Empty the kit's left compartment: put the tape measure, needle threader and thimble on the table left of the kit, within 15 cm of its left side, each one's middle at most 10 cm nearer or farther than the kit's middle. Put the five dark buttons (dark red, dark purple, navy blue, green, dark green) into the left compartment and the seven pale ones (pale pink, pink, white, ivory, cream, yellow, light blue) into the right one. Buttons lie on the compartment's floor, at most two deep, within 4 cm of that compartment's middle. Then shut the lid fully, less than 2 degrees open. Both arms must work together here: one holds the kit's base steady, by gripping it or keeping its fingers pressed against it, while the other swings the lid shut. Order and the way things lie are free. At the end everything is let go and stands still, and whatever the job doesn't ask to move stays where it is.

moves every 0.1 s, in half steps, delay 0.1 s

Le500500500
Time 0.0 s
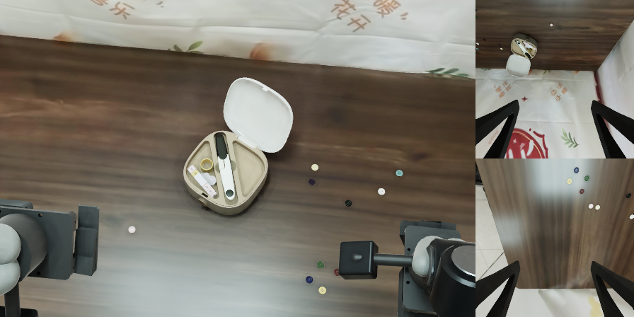C565 R560741316500600500512500599089e609654259 L453692324508582557401502511089e404688242

L498498504500498498500e500502502
L497496508499496494500e500502504
L495494513499496490500e499504506
L492492519499494488500e499504510
L491488525498492486500e499506512
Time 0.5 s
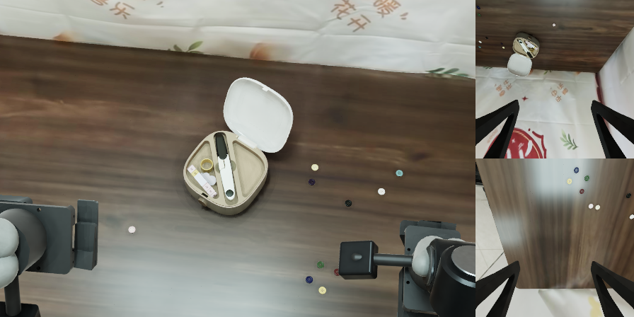C565 R560741316500600500512500599089e609654259 L453692326511582556401508509089e404688243

L491486527500492484500e500506516
L489484529500492480500e500508516
L490482533498490478500e498508520
L488482540497488476500e499506524
L488482542497488474500e499506526
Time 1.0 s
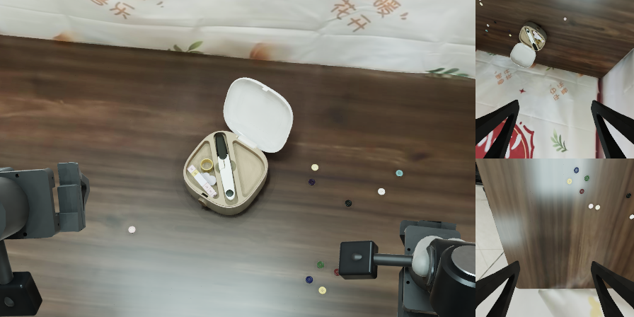C565 R560741316500600500512500599089e609654259 L451690333521581554403525501089e404690248

L491482543495490472500e499506528
L493482547495490472500e500506532
L496480551495490470500e502506534
L498482551493490469500e502506536
L500482552493490469500e502504538
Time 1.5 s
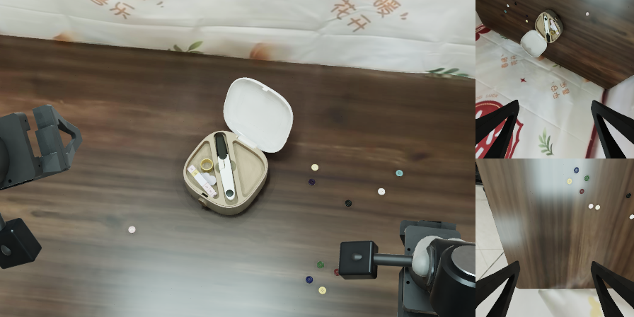C565 R560741316500600500512500599089e609654259 L450687345538578550413549490089e404691256

L504484554491492471500e504502540
L510486555491492471500e505500544
L516488557489492471500e507498546
L524490556487494471500e507496547
L530494555485496473500e509492549
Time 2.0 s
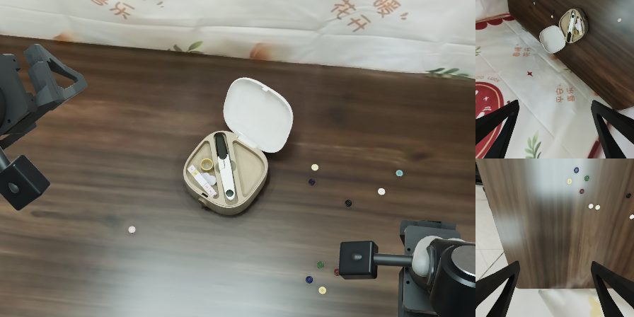C565 R560741316500600500512500599089e609654259 L454687359554572544430567477089e405691266

L536494554485498475500e511490549
L544496552483498478500e514486551
L552500549484498480500e513484549
L559504544482500484500e515480549
L564510537481502488500e517476548
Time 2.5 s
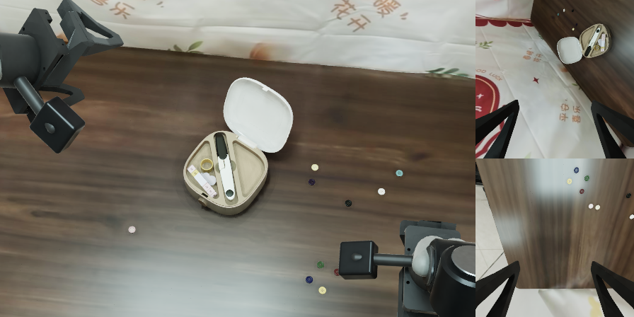C565 R560741316500600500512500599089e609654259 L468690371568567530444574462089e409687280

L570512531481502490500e519472548
L573514526481502494500e521470546
L573520520482504498500e523468544
L572524512482504502500e523464542
L571528506483504508500e524462538
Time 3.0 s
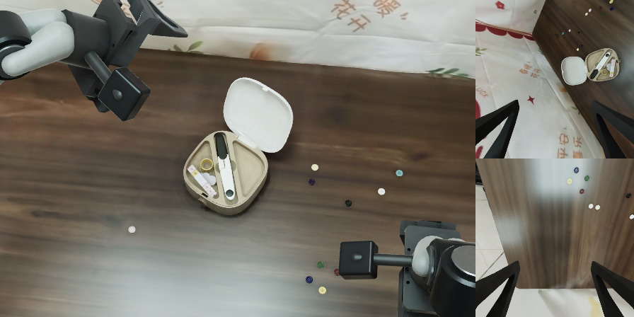C565 R560741316500600500512500599089e609654259 L485698375570569516445567450089e413680289

L566534499485504512500e524460536
L560538495485504514500e526458531
L551542490486502516500e525456527
L541546487488502519500e525456525
L532548484492502523500e524456521
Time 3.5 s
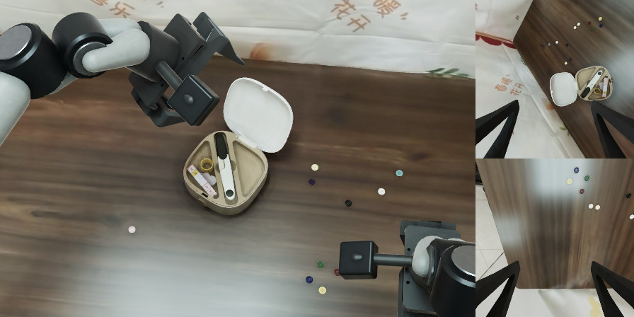C565 R560741316500600500512500599089e609654259 L500713371559581501434549443089e420669297

L518550484493500525500e524456517
L508548483495500527500e524456515
L496548486497500526500e524456514
L487544487499500528500e523458510
L477542490499500528500e521460508
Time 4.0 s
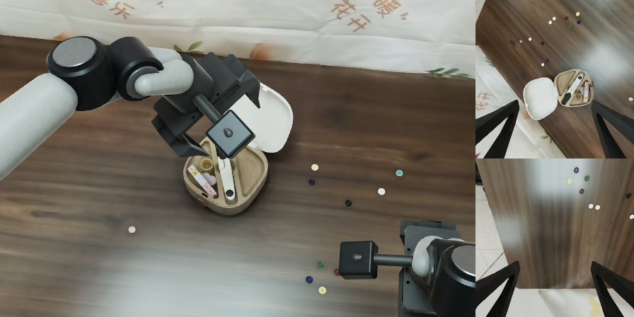C565 R560741316500600500512500599089e609654259 L500727366540592496426530440089e425660300

L471538493501500528500e521462506
L463534496503498528500e518464502
L459528496505498526500e516466500
L458522501505498524500e514468500
L456518503505498524500e514472500
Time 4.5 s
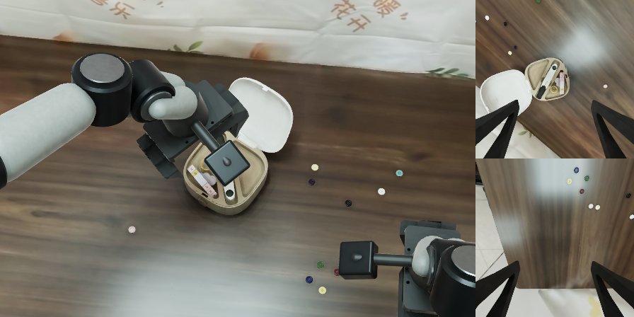C565 R560741316500600500512500599089e609654259 L490737363517599497421512439089e429652301

L458514505504500520500e514474498
L462510504506500517500e512478499
L466508506506498515500e508482497
L474504505503500512500e508486499
L482502504503500508500e506490499
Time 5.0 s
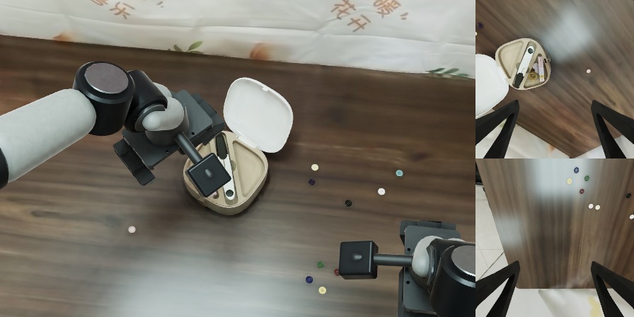C565 R560741316500600500512500599089e609654259 L481741363502600500421501439089e431647300

L488500503e504494500
L496498502e502496500
hold
hold
hold
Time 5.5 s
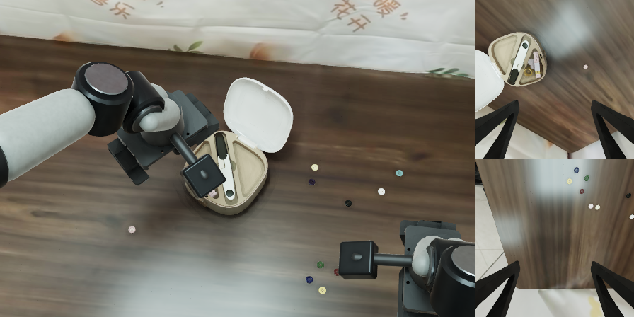C565 R560741316500600500512500599089e609654259 L479741363500600501421501438089e433647301

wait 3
R494492519500490500460 L513500513500500502460
R488484538500482500460 L525500523500500502460
R478472577502464500460 L542520538498502500460
R469462604502450500469 L556538548500502500476
R462460629504440500485e468500574 L548572535498502500492
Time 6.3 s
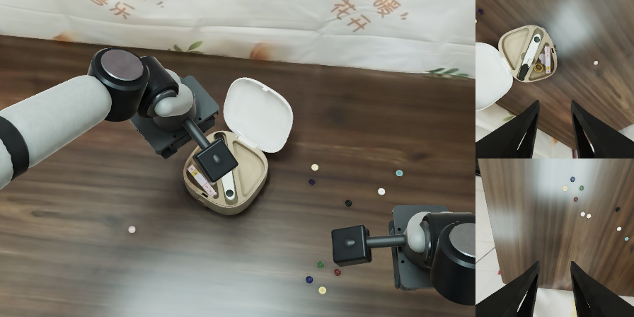C565 R557737329499600499489501599027e606654266 L485743373499600503422501438031e438651305

R455466636502434500500e459514583 L544590519
R453480636502434500500 L523590506
R452492630502436500500 L512578497
R458504597500448500500 L508550495
R464508574498460500500 L504528500
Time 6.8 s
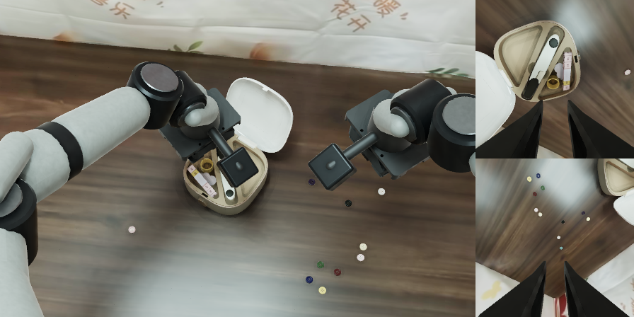C565 R548731362500600502440498580022e597659283 L489762375498600501421500439030e446663311

R476506541498476500500 L506514499
R486502520500492500500e478492519 L504510500
R494502501e490482505 L504508500
R498498504 L502506498
R497492506 L504502498
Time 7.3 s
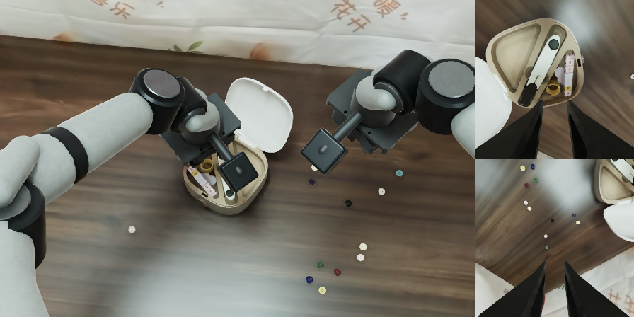C565 R545733366501600500432500573022e591661290 L490763375499600502421500439030e447665311

R496498502
hold
hold
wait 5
L504510498
L508518495
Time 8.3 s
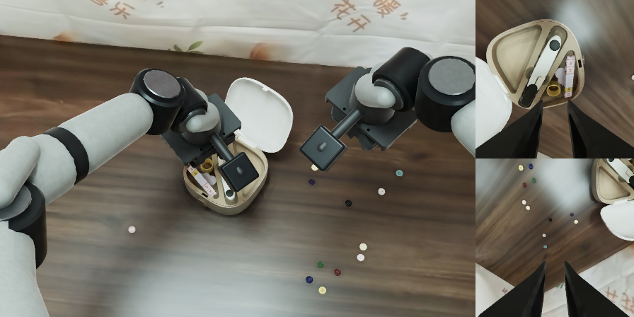C565 R545732367500600501432500573022e591661290 L490764375499600502421500439030e448666311

L509528493
L508530495
L502524498
L500514500
L502506502
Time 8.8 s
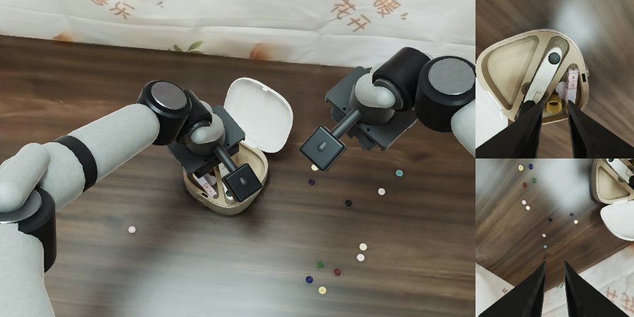C565 R545732367500600501432500573022e591661290 L492769373499600501420500440030e449669312

L500504502
L500504500
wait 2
L500504500
hold
L498504498
L498504498
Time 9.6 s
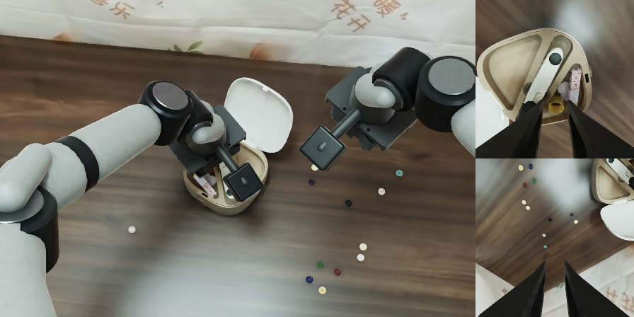C565 R545732367500600501432500573022e591661290 L492769374499600502421501439030e449669312

hold
L498500498498500500482
L498498498498500500482
L498498498498500500491
L500498498498500500495
L500494498498500500495
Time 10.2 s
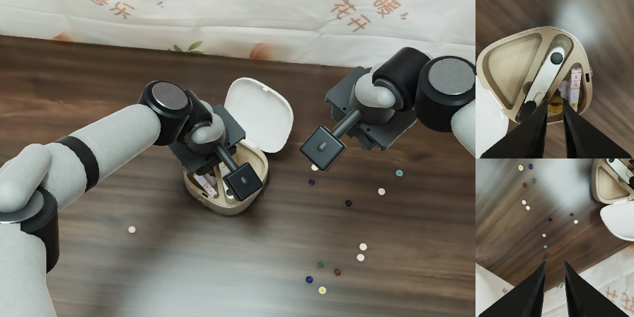C565 R545732367500600501432500573022e591661290 L492770374500600502421501439018e449669312

L500492498498500500494
L494480501498498500504
L490466503
L461468514500490502500
L437472527502482502500
L411492532500474500500
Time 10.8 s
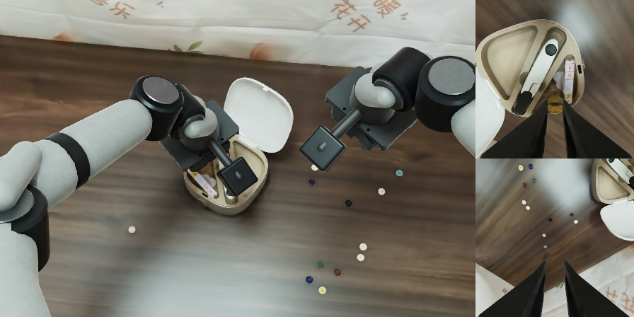C565 R545732367500600501432500573022e591661290 L486766375499600501424500435018e447668311

L399504535500472500500
L407522530500474500500
L426538520500480500500
L461540512500490498500
L494536505
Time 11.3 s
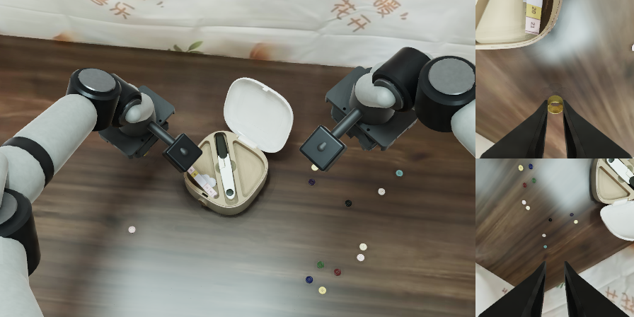C565 R545732367500600501432500573022e591661290 L463773382497600501440499420018e445671310

L512526503
L514516502
L509504505
L503498506
L503494506
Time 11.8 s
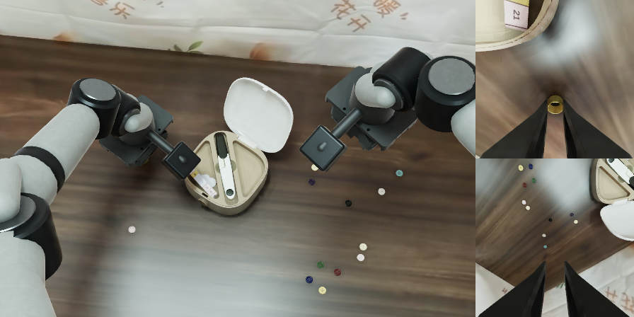C565 R545732367500600501432500573022e591661290 L464778382498600500439499421018e448676311

L507492505
L507492505
L505492506
L505492506
L504494504
L504496504
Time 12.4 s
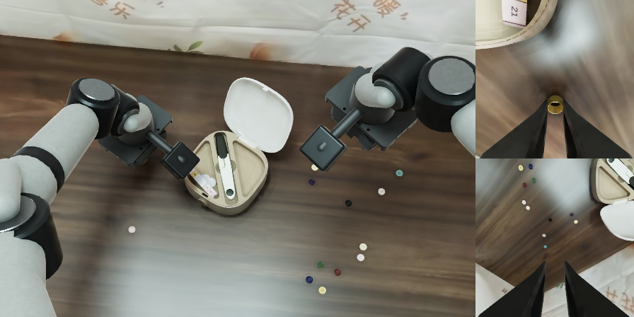C565 R545732367500600501432500573022e591661290 L465778382499600500439500421018e448676311

hold
hold
hold
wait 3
L500500500500498500514
L500498500500498500510
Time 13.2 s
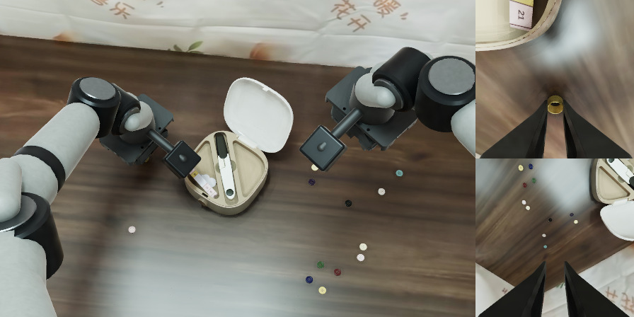C565 R545732367500600501432500573022e591661290 L465777382499600501439500421021e447675311

L498482498500500502506
L498466498
L511440493500504502500
L520426484500506502500
L551432470500516500493
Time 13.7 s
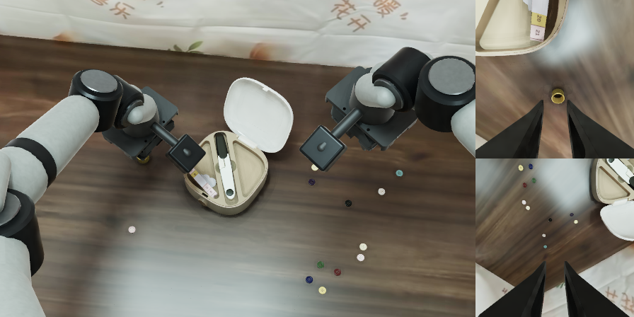C565 R545732367500600501432500573022e591661290 L470767381500600501437501423028e444669310

L568446460500522500493
L575476452498524502500
L577496449498522502500
L554506462498516502500
L537510472498512502500
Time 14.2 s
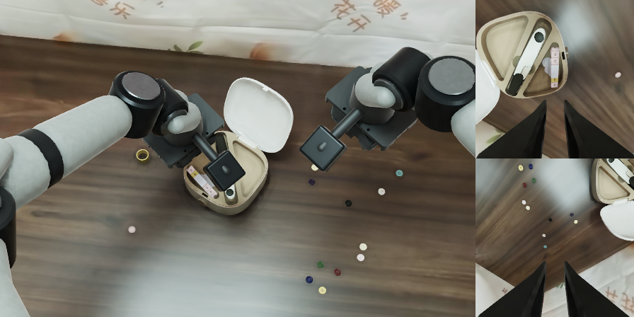C565 R545732367500600501432500573022e591661290 L488760370501600501423501436021e442661309

L515510490
L500514496
L494518497
L496520496
L495522494
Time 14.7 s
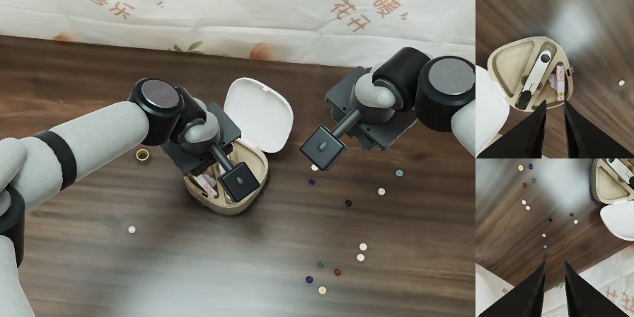C565 R545732367500600501432500573022e591661290 L490762370499600501422500438021e444662309

L497518494
L498512496
L498510496
L498508496
L498508496
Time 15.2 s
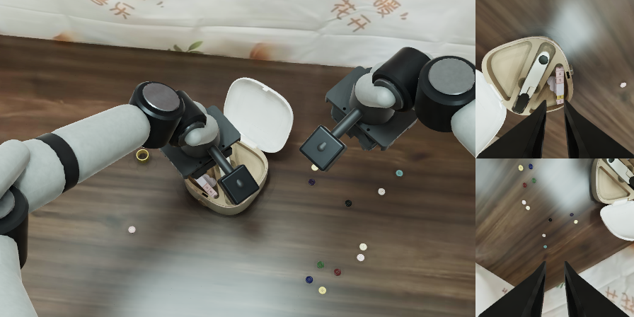C565 R545732367500600501432500573022e591661290 L490763370499600501422500438021e444663310

L498508496
L498506496
L498504498
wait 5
L496510500500496498500
L494520501502490498500
L494530499500490500500
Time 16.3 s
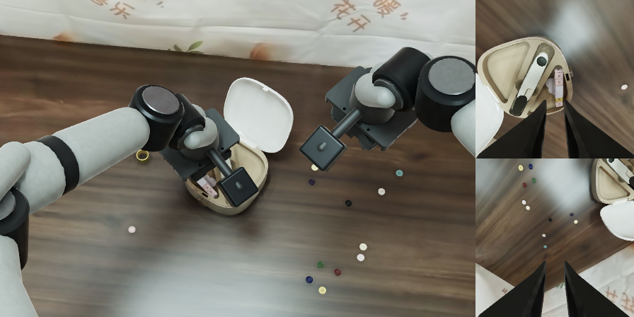C565 R545732367500600501432500573022e591661290 L489766370500600502424501435021e444665310

L498532496
L500524498
L504512500
L502506500500500498486
L502502500500500498486
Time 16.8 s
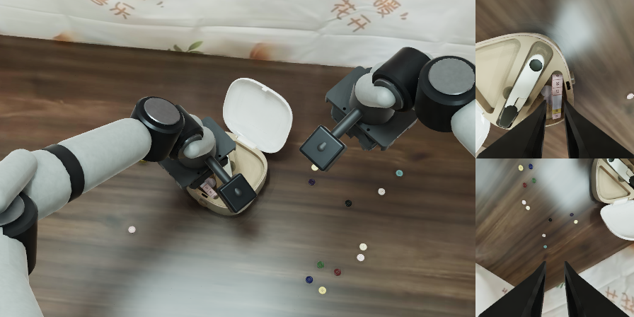C565 R545732367500600501432500573022e591661290 L488771369499600501425500434011e445667310

L500500500500500500494
hold
L500494502
L500490500
L496476500500498500500
L490462503
L459462515500488500500
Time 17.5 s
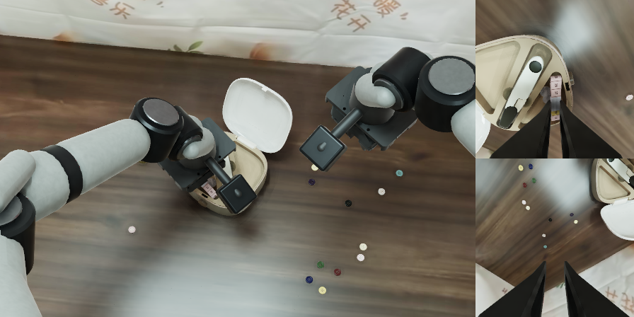C565 R545732367500600501432500573022e591661290 L488768369500600501425501434010e443667309

L432476520500480500500
L406502520500474500500
L394516524500470502500
L405532518498472500500
L423542512498478498500
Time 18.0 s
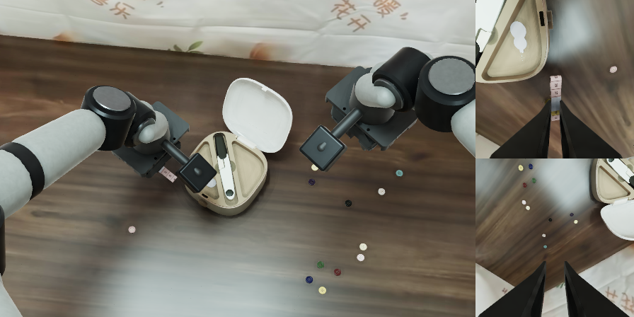C565 R545732367500600501432500573022e591661290 L466769374498600502440500420010e439666307

L458546507500488498500
L486544500500494498500
L508532499
L512522501
L506510503
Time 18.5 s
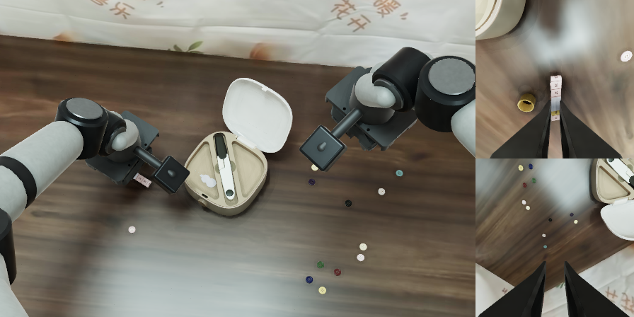C565 R545732367500600501432500573022e591661290 L461778375499600501445500416010e439672307

L502504502
L504498504
L504498504
L504498504
L502498502
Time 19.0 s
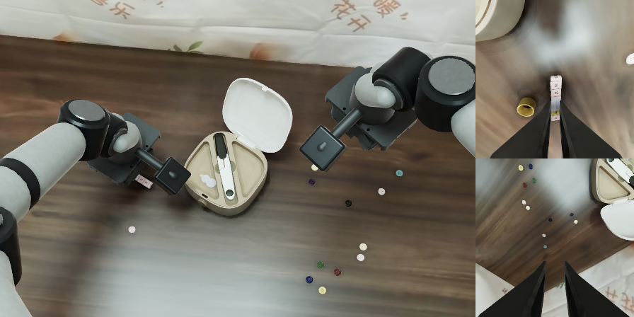C565 R545732367500600501432500573022e591661290 L461779375499600501445500416010e440673308

L502498502
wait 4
L502498500500500500510
L500498500500500500510
L498482500500500500508
L498464500
L518434500500502500500
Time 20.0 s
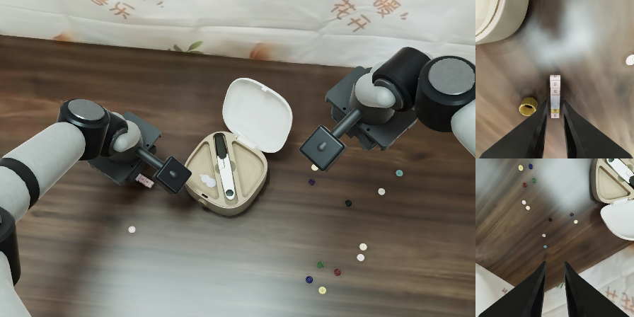C565 R545732367500600501432500573022e591661290 L462776375501600501444502417019e439670307

L530418497500506502500
L563422491500512502500
L583434487500514502500
L596466479498516500500
L600488479498518500500
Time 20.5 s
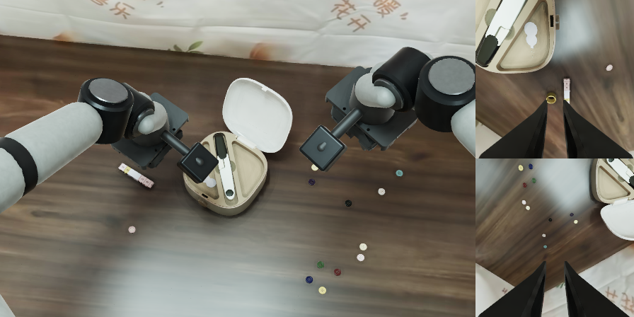C565 R545732367500600501432500573022e591661290 L477760374500600503437502422019e438661307

L576502482498514502500
L556506482498510502500
L523510489
L501514494
L493516495
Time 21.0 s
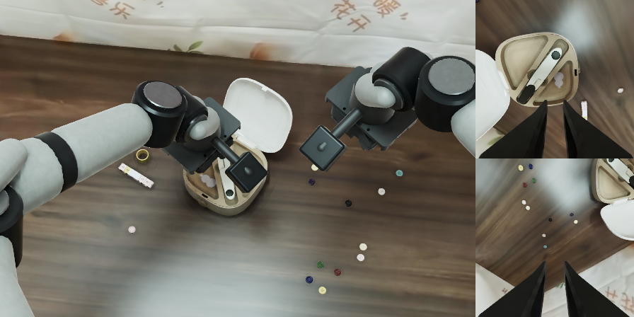C565 R545732367500600501432500573022e591661290 L491760371501600502431502427019e443662309

L495520494
L495520494
L498516496
L498510496
L498506498
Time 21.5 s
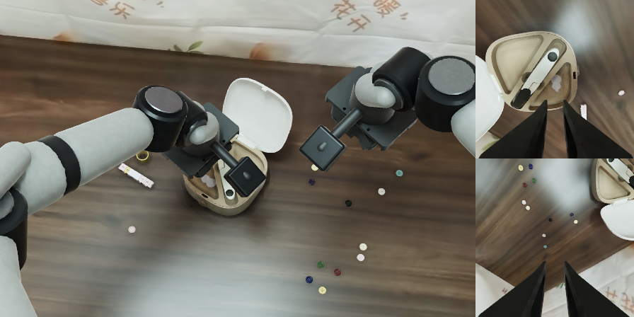C565 R545732367500600501432500573022e591661290 L490764371500600502432501427019e444664310

L498504498
L498504498
L498504498
L498504498
L498504498
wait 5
L500510498
L502522496
L503534494
L501538494
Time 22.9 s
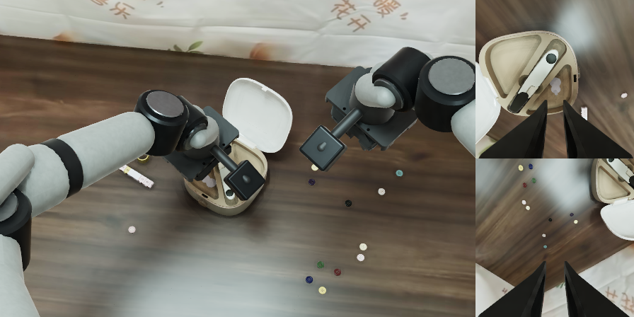C565 R545732367500600501432500573022e591661290 L490768370499600502432501427019e445666310

L502528496
L502514498
L504504500
L504502502
L502502502500500500493
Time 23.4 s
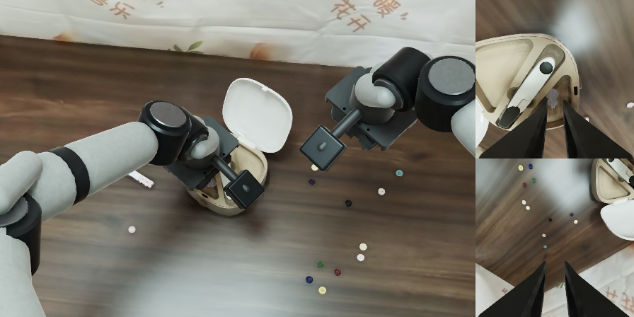C565 R545732367500600501432500573022e591661290 L490772370499600502432501427019e446668310

L502500500500500500493
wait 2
L500498498
L500496500
L496484502
L493472509500496500500
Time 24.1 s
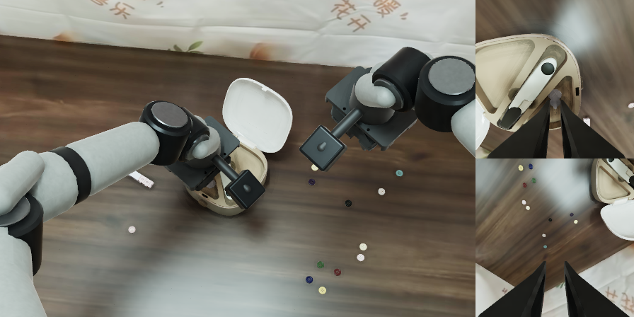C565 R545732367500600501432500573022e591661290 L490772370499600502431501427012e446668310

L471464527498486500500
L455460549500476500500
L441476563502468500500
L435494564502468500500
L454530543500476500500
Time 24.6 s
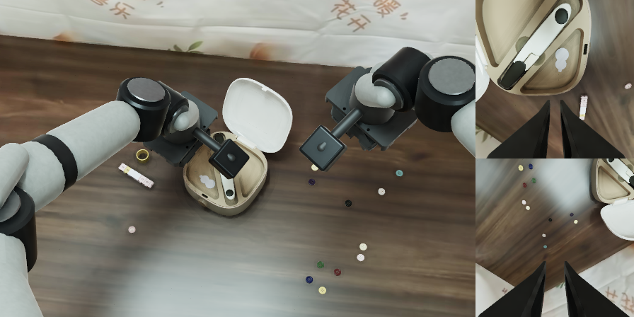C565 R545732367500600501432500573022e591661290 L478766381499600503447502415012e446669311

L480560518496486500500
L504568500496496498500
L514560496
L512532501
L508514501
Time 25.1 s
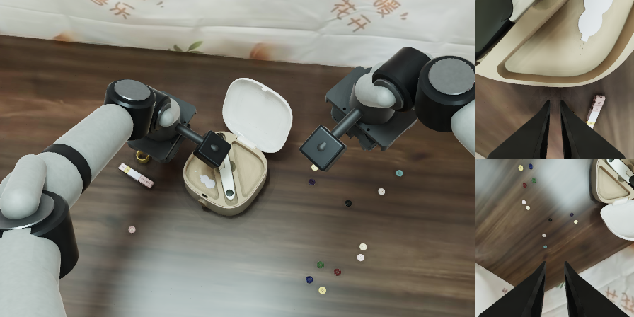C565 R545732367500600501432500573022e591661290 L474779383498600500453499412012e452676312

L504500504
L507494507
L502496504
L502496504
L503496506
L502496504
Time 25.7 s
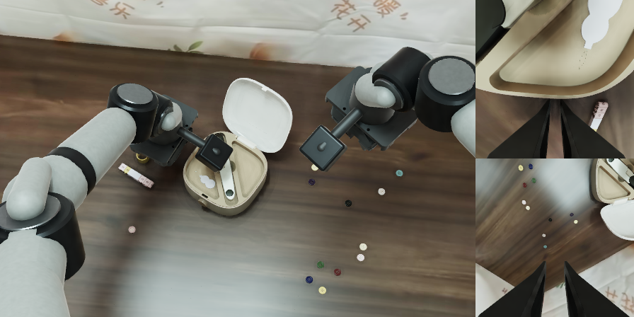C565 R545732367500600501432500573022e591661290 L475779383498600501452500412012e453677312

L500496502
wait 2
L500482500
L500466500
L511434493500504500500
L518416480500508502500
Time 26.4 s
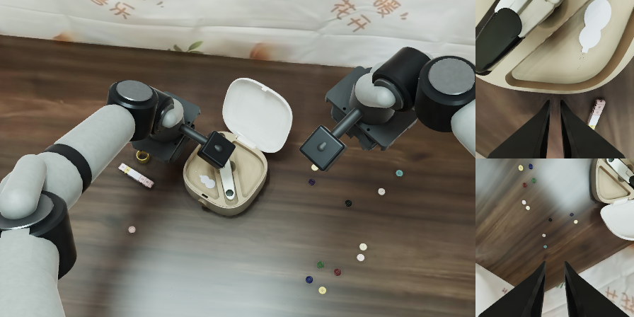C565 R545732367500600501432500573022e591661290 L478772382500600501450500413012e449672311

L536418464500516502507
L545428453500520500507
L546460447500518500505
L539484453500516502500
L521502474500508502500
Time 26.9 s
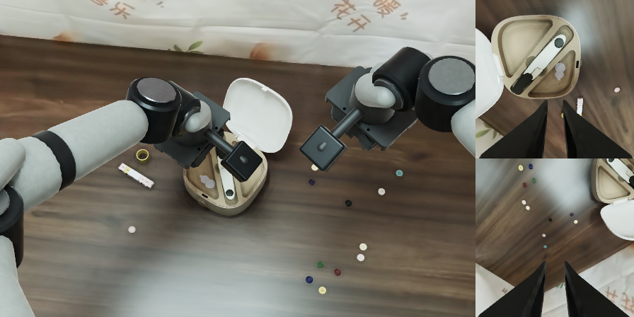C565 R545732367500600501432500573022e591661290 L489760372500600502438501421019e443662309

L507510489
L500512498
L496516498
L498518496
L500518496
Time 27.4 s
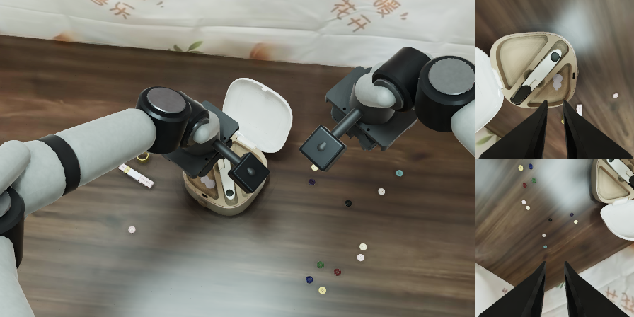C565 R545732367500600501432500573022e591661290 L490763370500600501438501422019e443662309

L500512498
L498508498
L498504498
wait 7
L498512498
L500522496
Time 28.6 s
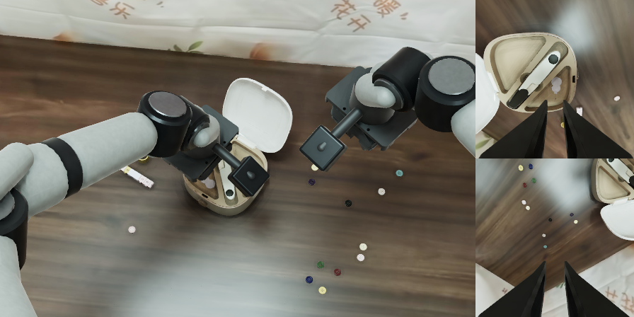C565 R545732367500600501432500573022e591661290 L490764370499600502437501422019e444664310

L500534496
L500538496
L500528498
L504514498
L504504502
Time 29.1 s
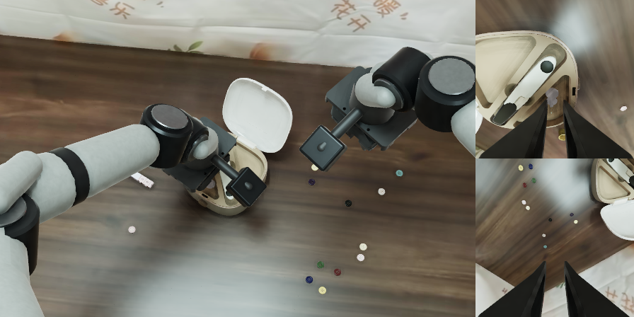C565 R545732367500600501432500573022e591661290 L489772369499600501438500422019e445668310

L502502502
hold
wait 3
L502502500500500498493
L500502498500502500493
L500504496
